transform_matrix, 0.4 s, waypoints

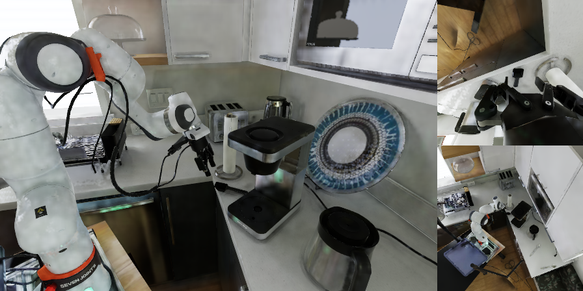R 535 22 99, 18 -31 -93, 84 54 -2, 75. Camera 26 -571 601, 61 66 -44, 72 -69 -2
matrix: -0.510 0.841 0.181 0.535 0.783 0.541 -0.308 0.022 -0.357 -0.015 -0.934 0.099; gripper: 0.075

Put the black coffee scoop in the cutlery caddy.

matrix: -0.498 0.843 0.204 0.555 0.780 0.538 -0.318 -0.011 -0.378 0.001 -0.926 0.017
